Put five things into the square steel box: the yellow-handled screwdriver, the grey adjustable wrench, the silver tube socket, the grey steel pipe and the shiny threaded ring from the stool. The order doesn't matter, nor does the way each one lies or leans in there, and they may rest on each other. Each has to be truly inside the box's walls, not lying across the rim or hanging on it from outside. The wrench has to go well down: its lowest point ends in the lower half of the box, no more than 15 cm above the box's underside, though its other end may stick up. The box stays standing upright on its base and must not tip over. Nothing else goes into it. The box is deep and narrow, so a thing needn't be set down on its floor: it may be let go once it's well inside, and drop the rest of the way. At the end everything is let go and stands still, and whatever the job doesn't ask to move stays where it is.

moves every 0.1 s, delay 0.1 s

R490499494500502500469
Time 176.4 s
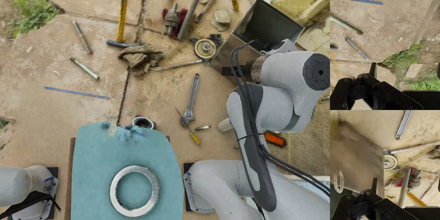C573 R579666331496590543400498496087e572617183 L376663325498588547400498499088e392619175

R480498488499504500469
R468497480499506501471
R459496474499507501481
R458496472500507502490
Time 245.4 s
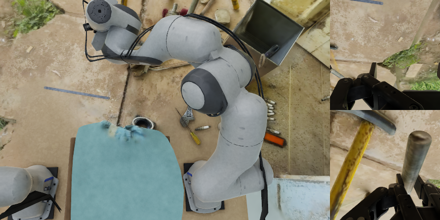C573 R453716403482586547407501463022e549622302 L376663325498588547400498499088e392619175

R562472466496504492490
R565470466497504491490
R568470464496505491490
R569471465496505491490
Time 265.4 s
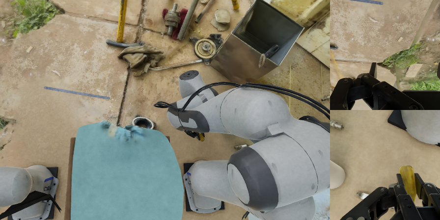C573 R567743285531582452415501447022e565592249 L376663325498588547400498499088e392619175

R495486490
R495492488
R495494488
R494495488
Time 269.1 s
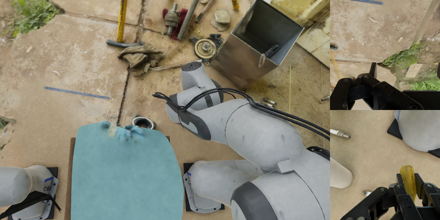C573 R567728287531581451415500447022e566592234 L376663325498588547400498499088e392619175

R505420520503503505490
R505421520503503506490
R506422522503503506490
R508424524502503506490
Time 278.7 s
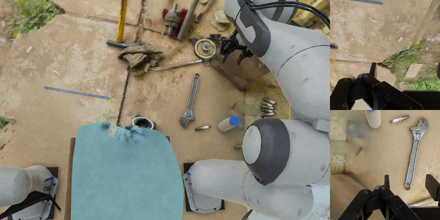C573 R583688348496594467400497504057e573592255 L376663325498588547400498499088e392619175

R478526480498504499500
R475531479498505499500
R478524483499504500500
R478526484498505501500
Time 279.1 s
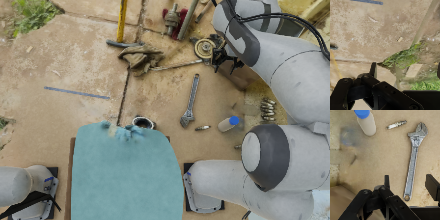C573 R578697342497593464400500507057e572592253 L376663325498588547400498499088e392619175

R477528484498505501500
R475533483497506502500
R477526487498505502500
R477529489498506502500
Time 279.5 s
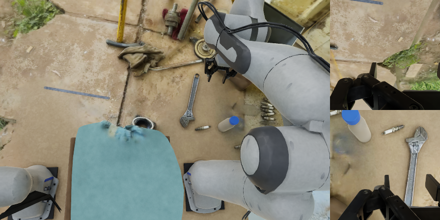C573 R574706336498592462400501509057e572592253 L376663325498588547400498499088e392619175

R477532491497506502500
R476538490496507503500
R479532493496506503500
R479534494496506503500
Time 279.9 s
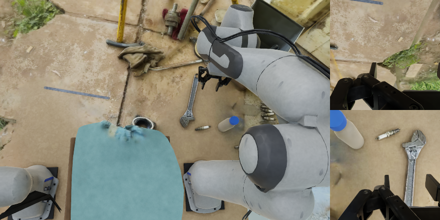C573 R570716331496591459401501512057e571592255 L376663325498588547400498499088e392619175

R479536494496507503500
R478540493495507503500
R480533495495506503500
R481534497495506503500
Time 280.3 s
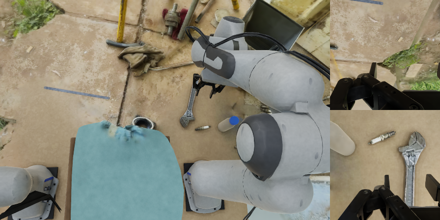C573 R567727327494590456401501516057e571593261 L376663325498588547400498499088e392619175

R481532499496506503500
R482531499496506503500
R483529499496506503500
R485522501497506502500
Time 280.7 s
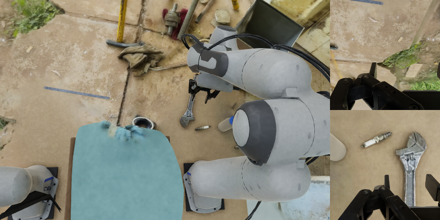C573 R564736324492588453402501518057e571595268 L376663325498588547400498499088e392619175

R486518502497506502500
R486515503498505502500
R486513504498505503500
R486511504498504503500
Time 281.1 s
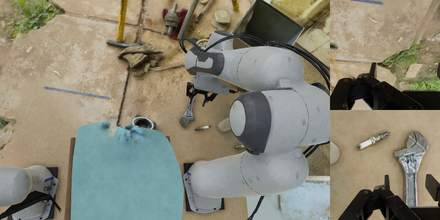C573 R563742323491587451402501520057e570597273 L376663325498588547400498499088e392619175

R487511504498504503500
R487510505498504502500
R487510505498504502500
R488508506498504502500
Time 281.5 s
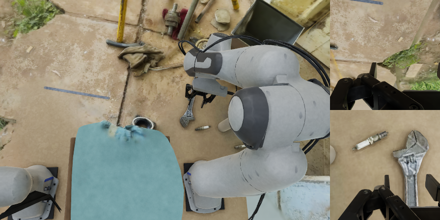C573 R562745322490586450402501521057e570598275 L376663325498588547400498499088e392619175

R488505507499504502500
R489503508499504502500
R489501508500504502500
R489501508500504503500
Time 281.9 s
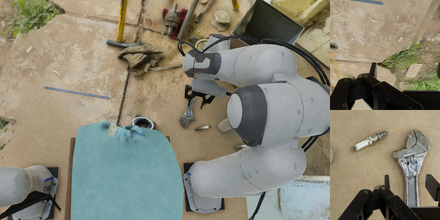C573 R562746321490586449402502521057e570599276 L376663325498588547400498499088e392619175

R489500508499504503500
R492500507499503502500
R495501506
R498500503
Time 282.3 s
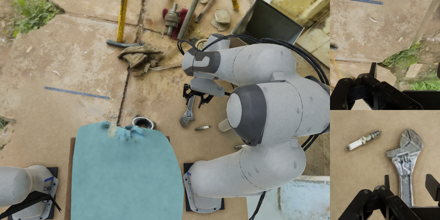C573 R559746323488586450403500524057e570599277 L376663325498588547400498499088e392619175

hold
R501499499
R502498498
R501497498
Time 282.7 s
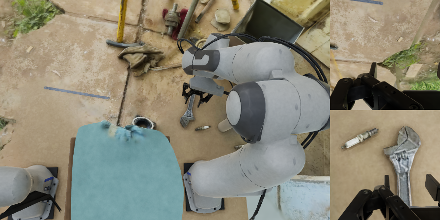C573 R559747324487585450403500525057e570600278 L376663325498588547400498499088e392619175

R500497498
R500498499
hold
hold
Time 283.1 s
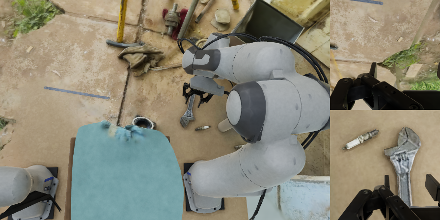C573 R559747323487585449403500525057e570600279 L376663325498588547400498499088e392619175

hold
R501502500
R502505501
R503507502
R504510503
R503510503
R503512504501500500500
R503514504
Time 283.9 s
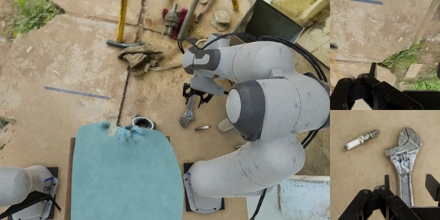C573 R559748323486584448403500525057e570600280 L376663325498588547400498499088e392619175

R503515505
R503517506
R503515506
R503515506
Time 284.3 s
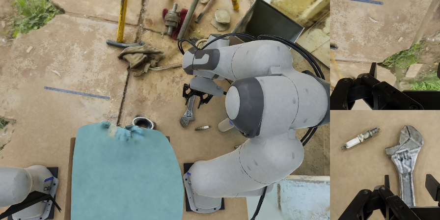C573 R559750323486584448403500526057e570601281 L376663325498588547400498499088e392619175

R503515505
R502516505
R502517505
R502515505
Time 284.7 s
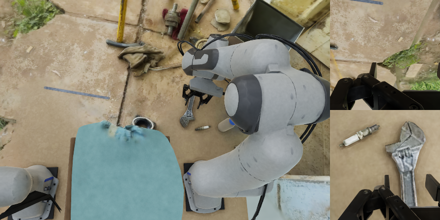C573 R560752323486584447403501526057e570602283 L376663325498588547400498499088e392619175

R502514505
R502513505
R502512505
R502512505
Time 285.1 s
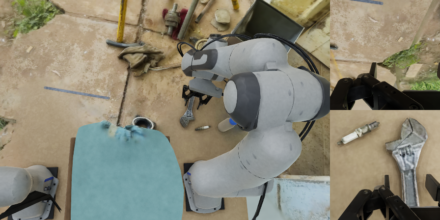C573 R560754323486584447403501526057e570603285 L376663325498588547400498499088e392619175

R502512505
R501513504
R501513504
R501513504
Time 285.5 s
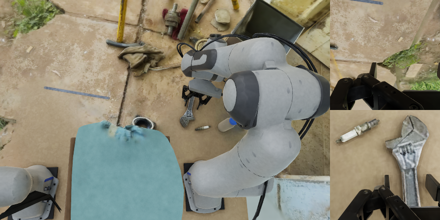C573 R560756323487584447403501526057e570604286 L376663325498588547400498499088e392619175

R501513504
R501513505
R501513505
R501514505
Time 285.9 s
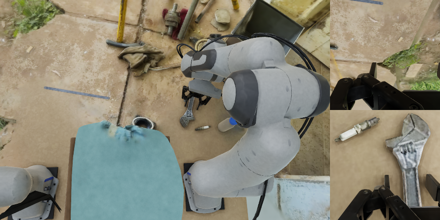C573 R560757323487584447403501526057e570605287 L376663325498588547400498499088e392619175

R501516504
R500500500500500500500
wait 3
R500498500
R500496500
R500496500
R500496500
R500497499
R500497499
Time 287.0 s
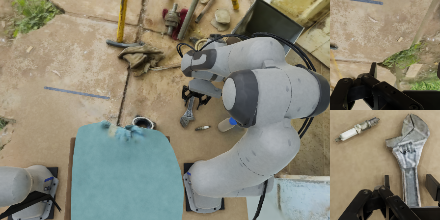C573 R560756324486584447403501526057e570605287 L376663325498588547400498499088e392619175

R500497499
R500498499
hold
hold
R500500498
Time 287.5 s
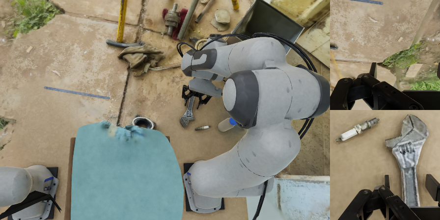C573 R560756324486584447403500526057e570604287 L376663325498588547400498499088e392619175

R500500498
R500500498
R500500498
hold
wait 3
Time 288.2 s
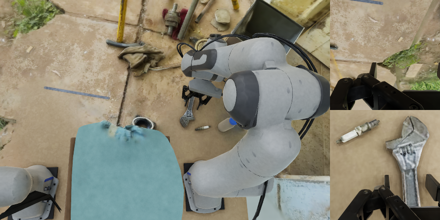C573 R560755323486584447403501526057e570604286 L376663325498588547400498499088e392619175

R500501503502500500500
R500501506
R500501506503500500460
R500502505502500500460
R500503505502500500460
R500503504502500500460
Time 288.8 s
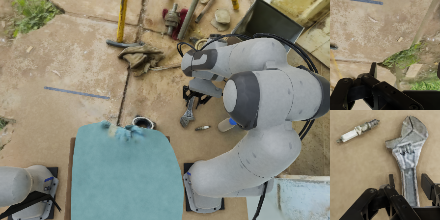C573 R560755324486584448403500526040e570604286 L376663325498588547400498499088e392619175

R500503504502500500465
R502504504502499500474
R502504503502499500477
R502504503502499500477
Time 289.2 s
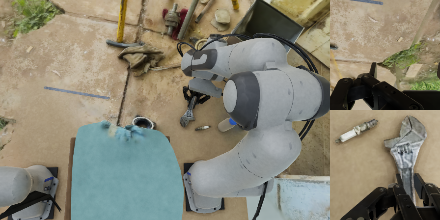C573 R559755324486584448403500526024e570604285 L376663325498588547400498499088e392619175

R502504503502499500477
R502504503
R502504503
R502504503
R502504503
R502496503
R502489503
R502476503
R502464503
R502456501
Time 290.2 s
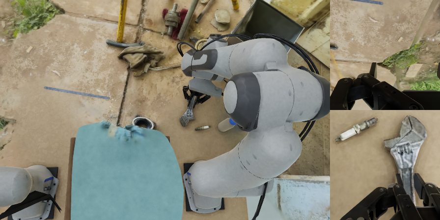C573 R559754325486585450403500526024e570603284 L376663325498588547400498499088e392619175

R502451497
R502455494
R503461492
R503471491497500499490
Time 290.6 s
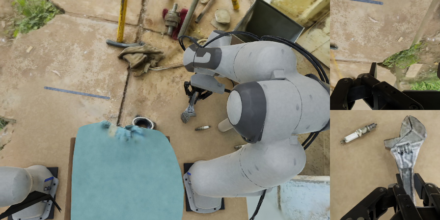C573 R559745327486586452403498525024e570599278 L376663325498588547400498499088e392619175

R503479492496500499490
R504484492496500499490
R504486493496499499490
R504487494497499499490
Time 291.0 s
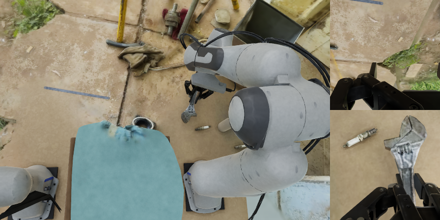C573 R559742326486586452403498526024e570598275 L376663325498588547400498499088e392619175

R504486495497499499490
R504487496
R504490498
R503494500
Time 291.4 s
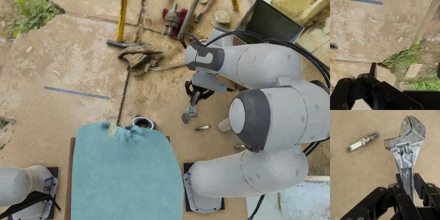C573 R559740325486585450403499525024e570597273 L376663325498588547400498499088e392619175

R502498501
hold
R500502502
R499502502
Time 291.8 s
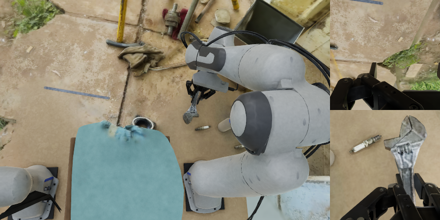C573 R560738325487585450403500525024e571597272 L376663325498588547400498499088e392619175

R499502502
R499502501
R499503501
R499503501
R499502501
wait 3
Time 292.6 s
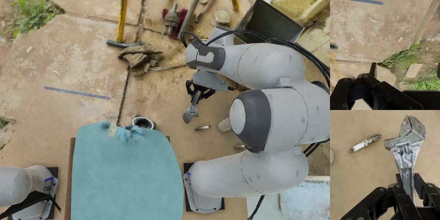C573 R560739325487585449403500525024e571597273 L376663325498588547400498499088e392619175

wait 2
R500488500500501500490
R500477501501502500490
R501456503502503500490
R502440505504504499490
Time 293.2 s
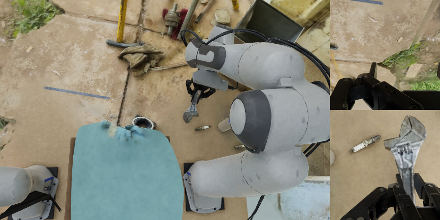C573 R560736325487585448403501526024e571597272 L376663325498588547400498499088e392619175

R504425506505505499490
R505418506506505499490
R507417506507506499490
R508418507507506498490
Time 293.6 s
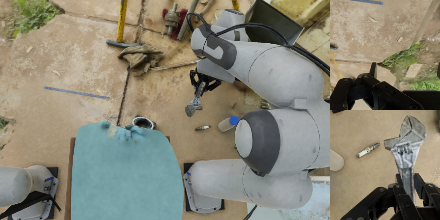C573 R560717328486586451404501530024e571593260 L376663325498588547400498499088e392619175

R510421510508507498490
R511423512508508497490
R514425517508510497490
R515426520508510497490
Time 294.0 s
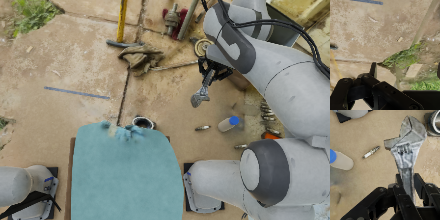C573 R562693331484589458407501536024e571591247 L376663325498588547400498499088e392619175

R519428526509512496490
R521430530510513496490
R526433535511515494490
R529436539512517494490
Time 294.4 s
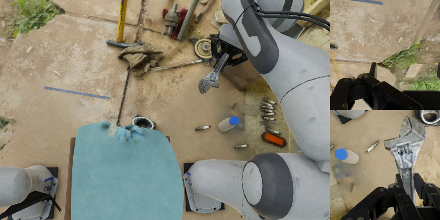C573 R567671337484593468412501548024e571591241 L376663325498588547400498499088e392619175

R534442544512519492490
R537447547513520491490
R537458546511519491490
R535468545510518491490
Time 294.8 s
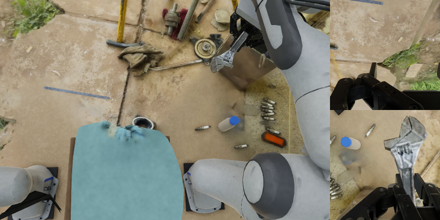C573 R577653347487598483423501564024e572591241 L376663325498588547400498499088e392619175

R530478542508515493490
R532485544509515492490
R535488546510515491490
R533490544509513491490
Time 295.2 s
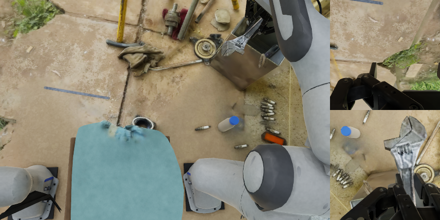C573 R586645355493599491435502576024e572591244 L376663325498588547400498499088e392619175

R535492544509514491490
R538494545510515490490
R534496543509513491490
R537499542509513490490
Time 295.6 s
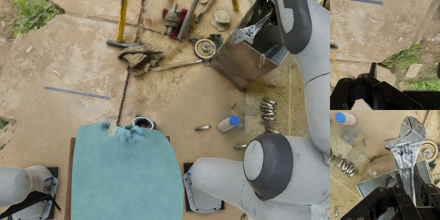C573 R595643363502600497448503586024e573591248 L376663325498588547400498499088e392619175

R539501543509513489490
R537502540508512490490
R538508540508512490490
R539513539507512489490
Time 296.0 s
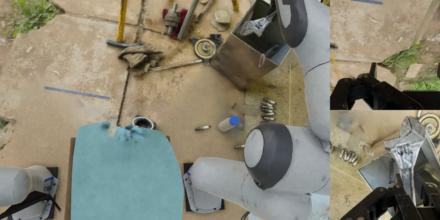C573 R605643370512599501462503592024e574592253 L376663325498588547400498499088e392619175

R537515537507511490490
R533524534506509491490
R530531532506508492490
R528536530506507492490
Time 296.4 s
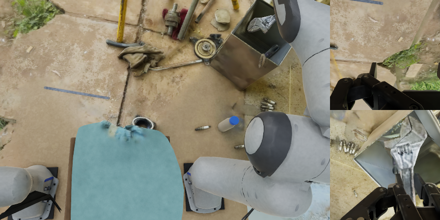C573 R615648376521598502475504597024e575593258 L376663325498588547400498499088e392619175

R523544525505505494490
R518548521505503495490
R514551518505502496490
R510538514505500497490
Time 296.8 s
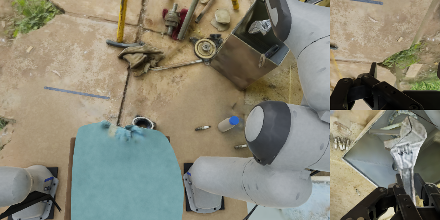C573 R622662381526596501484503599024e576594263 L376663325498588547400498499088e392619175

R507538512505499498490
R506540511505499498490
R505545511505499498490
R504538510504499498490
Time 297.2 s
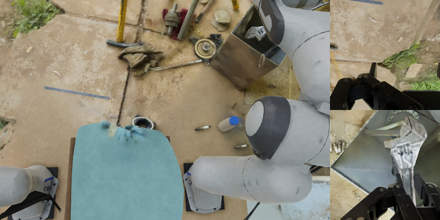C573 R623672382527596501486503599024e577595265 L376663325498588547400498499088e392619175

R503540510504499499490
R503542510505499499490
R503547510505499499490
R502538508505499499490
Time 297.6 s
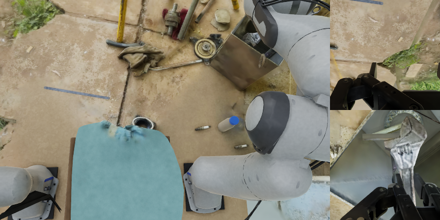C573 R624684383527596501488503599024e577596268 L376663325498588547400498499088e392619175

R501537507504498500490
R500532508505498500490
R500530508505498500490
R500527507505499500490
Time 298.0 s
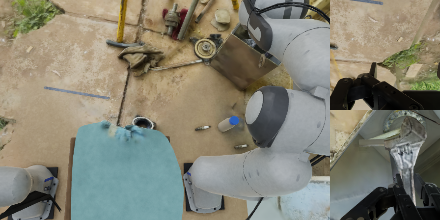C573 R624694383527596501489502599024e578597271 L376663325498588547400498499088e392619175

R500523507505498500490
R500519506505498499490
R500516506505498499490
R500514506504498499490
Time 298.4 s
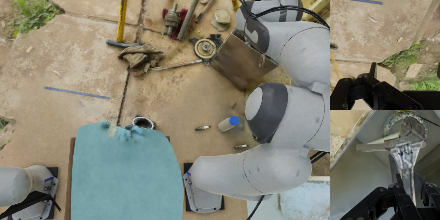C573 R623701383526597501490502600024e579597273 L376663325498588547400498499088e392619175

R500513506504498500490
R500513507504498500490
R500513507505498500490
R500511506505498500490
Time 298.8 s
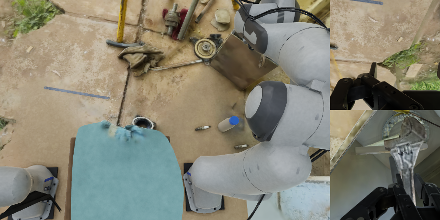C573 R623704383526597501491502600024e579598274 L376663325498588547400498499088e392619175

R500508506504498500533
R500505506504498500533
R500504506504498499533
R500505505504498500524
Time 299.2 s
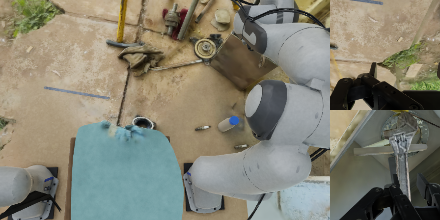C573 R623704384526597502491501600037e579598274 L376663325498588547400498499088e392619175

R499508503503498500515
R499509501502498500507
R499509499
R499507499
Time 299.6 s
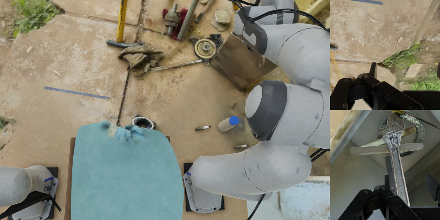C573 R623705385526596504490498600056e579598274 L376663325498588547400498499088e392619175

R500504500
hold
hold
hold
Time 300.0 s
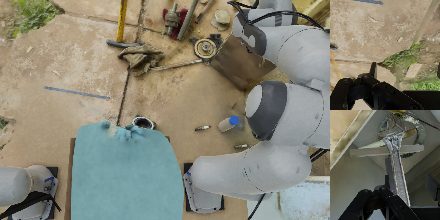C573 R623706385526596505489498599056e579598274 L376663325498588547400498499088e392619175

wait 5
R504490504
R507480507500499501500
R512463510500500502500
R514450511499500503500
R510438509499501504500
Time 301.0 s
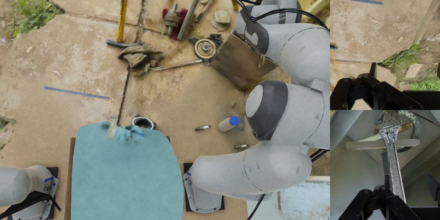C573 R626701387527596507488497599056e579598274 L376663325498588547400498499088e392619175

R504431507499501505500
R496429503499500505500
R490428499499500504500
R487435496499500504532
